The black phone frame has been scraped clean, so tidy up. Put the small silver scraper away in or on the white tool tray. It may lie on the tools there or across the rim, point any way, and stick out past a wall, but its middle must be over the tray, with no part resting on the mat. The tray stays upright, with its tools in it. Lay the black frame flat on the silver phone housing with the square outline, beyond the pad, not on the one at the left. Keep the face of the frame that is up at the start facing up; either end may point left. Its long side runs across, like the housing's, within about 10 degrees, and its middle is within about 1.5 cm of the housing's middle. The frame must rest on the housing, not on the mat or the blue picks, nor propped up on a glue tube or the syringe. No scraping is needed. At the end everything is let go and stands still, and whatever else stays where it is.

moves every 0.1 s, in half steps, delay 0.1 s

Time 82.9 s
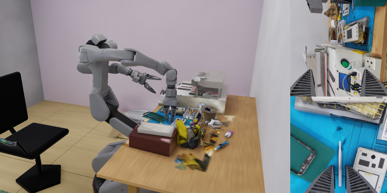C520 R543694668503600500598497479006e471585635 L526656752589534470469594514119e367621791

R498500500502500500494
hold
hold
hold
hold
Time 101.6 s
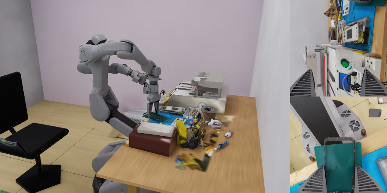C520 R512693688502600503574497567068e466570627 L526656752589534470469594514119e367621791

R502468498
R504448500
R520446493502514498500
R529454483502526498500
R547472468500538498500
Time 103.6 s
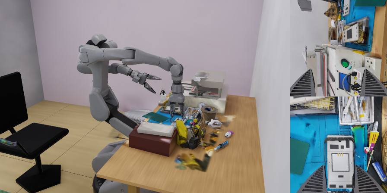C520 R556685656509600497589491455068e472584639 L526656752589534470469594514119e367621791

R502508502
R500504502
hold
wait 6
R500504500
R500506500
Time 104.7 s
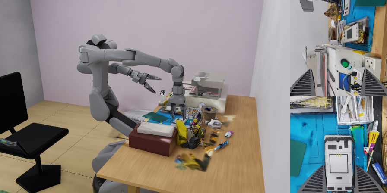C520 R556686656508600498589492455068e473586641 L526656752589534470469594514119e367621791

R500512502
R502518500500498500500
R502522500
R500522502500498500500
R500516502
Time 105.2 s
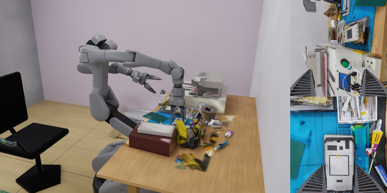C520 R556690656508600498589492456068e473589642 L526656752589534470469594514119e367621791

R500510500
R502504500
hold
hold
hold
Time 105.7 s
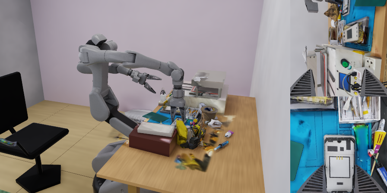C520 R556691656508600498590492456068e473590642 L526656752589534470469594514119e367621791

hold
R500500500500498500517
R500500500500498500517
R500500500500500500510
hold
hold
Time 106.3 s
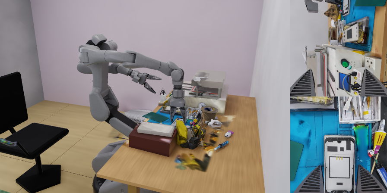C520 R556691656508600498590492457083e473589641 L526656752589534470469594514119e367621791

hold
R498492500
R498486500
R494460500
R488440502500498498500
R474426503496492490500
R458420506491486484500
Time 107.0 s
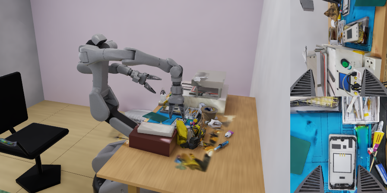C520 R553683657510599496591489460083e470581636 L526656752589534470469594514119e367621791

R450428502491486484500
R452438502491486484500
R468458501494490488500
R482472501498496494500
R494484502
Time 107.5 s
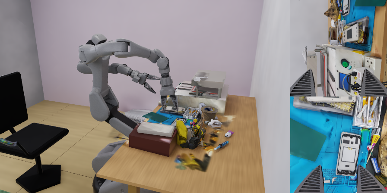C520 R542671658521597492593477471083e463569623 L526656752589534470469594514119e367621791

R500490502
R502494502
R502494502
R502494504
R502494504
hold
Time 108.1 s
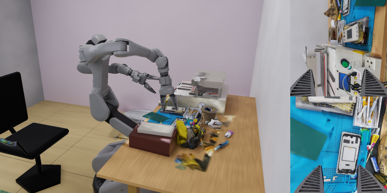C520 R542670658521597492593477471083e463568622 L526656752589534470469594514119e367621791

hold
hold
hold
hold
hold
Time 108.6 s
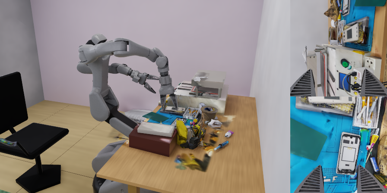C520 R542670658522597492593477470083e463568622 L526656752589534470469594514119e367621791

hold
hold
hold
hold
hold
